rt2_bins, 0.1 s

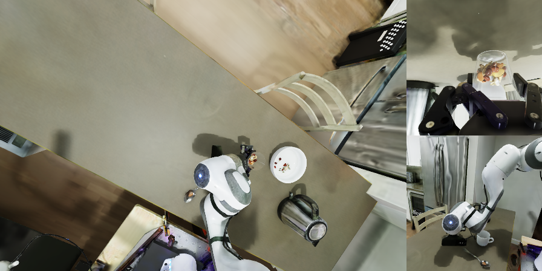R 605 48 43, 39 -66 -64, 86 50 0, 69. Camera 576 465 771, -1 -24 -97, 57 -80 19

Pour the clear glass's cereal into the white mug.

0 126 128 138 130 128 127 173
